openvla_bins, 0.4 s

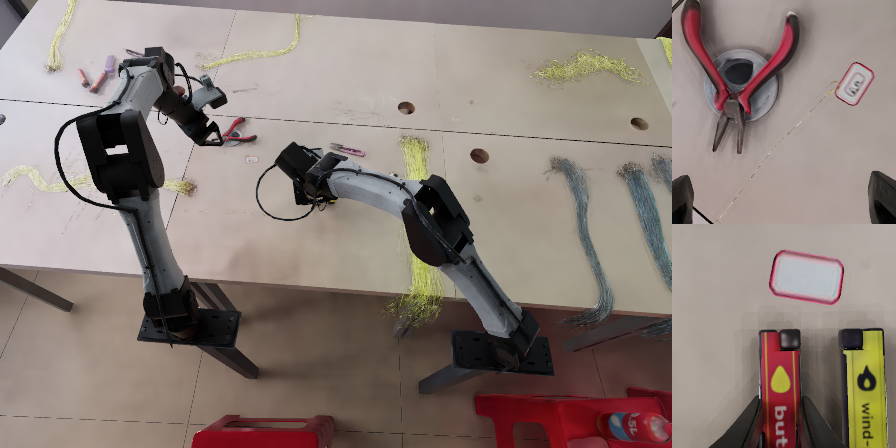R -56 -84 991, -9 0 100, 99 -14 8, 18. L -325 -237 983, 33 24 91, 64 65 -41, 85. Camera 846, 1 -48 -88

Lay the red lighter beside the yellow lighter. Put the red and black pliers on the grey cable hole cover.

128 128 128 128 128 128 10 127 141 114 132 122 114 254
